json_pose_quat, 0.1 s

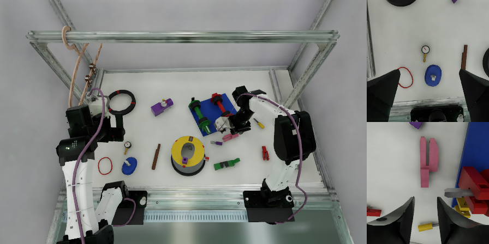R 310 -216 64, -8 24 -97, 93 36 1, 35. L 218 312 270, 74 -6 -67, -8 -100 0, 89. Camera -167 16 969, 51 3 -86, -1 -100 -4
{"right": {"position": [0.310, -0.216, 0.064], "rotation": [0.103, -0.559, -0.819, -0.076], "gripper": 0.035}, "left": {"position": [0.218, 0.312, 0.270], "rotation": [0.018, 0.912, -0.037, 0.408], "gripper": 0.089}}

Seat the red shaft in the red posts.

{"right": {"position": [0.308, -0.214, 0.050], "rotation": [0.103, -0.560, -0.819, -0.075]}, "left": {"gripper": 0.090}}
